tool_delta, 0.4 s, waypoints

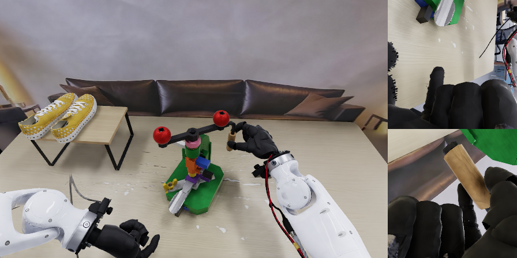R 113 482 463, -95 17 24, -25 0 -97, 23, tips -41 -131 195, -21 -156 193, -42 -128 96, -29 -131 86, -8 -124 83. L -133 582 223, 29 76 58, 89 1 -45, 52, tips -31 119 204, -19 179 192, -28 134 93, -16 135 89, 2 128 78. Camera 686, -1 69 73, 100 1 0

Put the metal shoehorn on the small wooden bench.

R501501492500500500522t490513503i491488507r500500500 L548517541499503499503t501500500i500499500m500500500r500500500
